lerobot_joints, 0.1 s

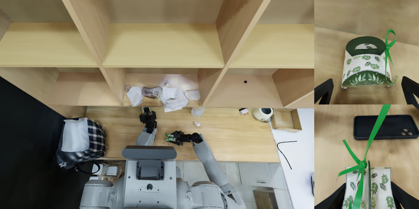R joints 18 -36 13 114 1 -13 61, 356 -118 56, 11 81 -57, 99 -13 0, 56. L joints -5 0 -22 -99 20 30 -43, 572 87 37, 81 22 -54, 26 -97 -1, 88. Camera 76 -32 1280, 42 3 -91, 3 -100 -1
{"right_j1.pos": 17.5, "right_j2.pos": -36.4, "right_j3.pos": 12.5, "right_j4.pos": 113.5, "right_j5.pos": 1.3, "right_j6.pos": -13.3, "right_j7.pos": 61.1, "right_grip.pos": 62, "left_j1.pos": -5.2, "left_j2.pos": 0.2, "left_j3.pos": -22.1, "left_j4.pos": -99.0, "left_j5.pos": 19.6, "left_j6.pos": 30.0, "left_j7.pos": -43.1, "left_grip.pos": 98}

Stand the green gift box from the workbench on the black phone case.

{"right_j1.pos": 17.5, "right_j2.pos": -36.4, "right_j3.pos": 12.5, "right_j4.pos": 113.5, "right_j5.pos": 1.3, "right_j6.pos": -13.3, "right_j7.pos": 61.1, "right_grip.pos": 37, "left_j1.pos": -2.1, "left_j2.pos": -0.4, "left_j3.pos": -20.5, "left_j4.pos": -94.7, "left_j5.pos": 19.7, "left_j6.pos": 29.0, "left_j7.pos": -41.0, "left_grip.pos": 100}
